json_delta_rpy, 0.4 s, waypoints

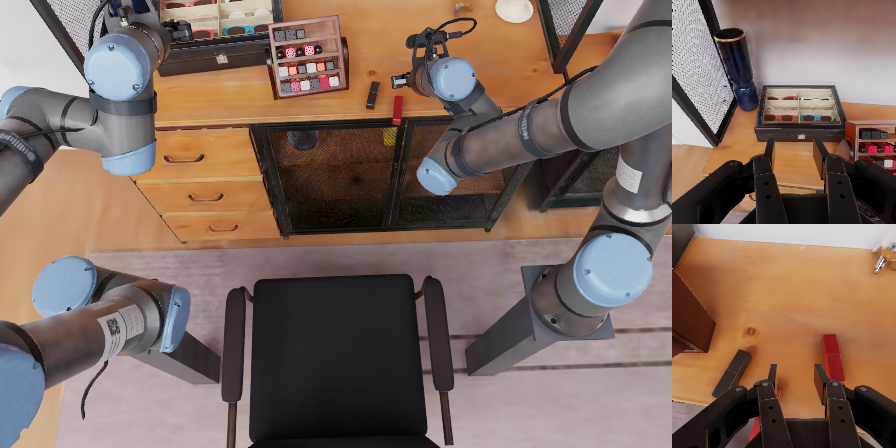R 533 -190 78, 64 11 -76, 15 -99 -1, 40. L 425 302 374, 81 10 -58, 12 -99 0, 40. Camera -280 -5 1078, 40 1 -91, -3 -100 -2

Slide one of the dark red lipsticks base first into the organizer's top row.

{"right": {"position": {"x": -19.1, "y": -64.4, "z": -28.2}, "rotation": {"roll": -0.6, "pitch": -1.6, "yaw": 0.0}, "grip": 0.46}, "left": {"position": {"x": 0.0, "y": -0.2, "z": 0.0}, "rotation": {"roll": 0.0, "pitch": 0.0, "yaw": -0.1}, "grip": 0.45}}
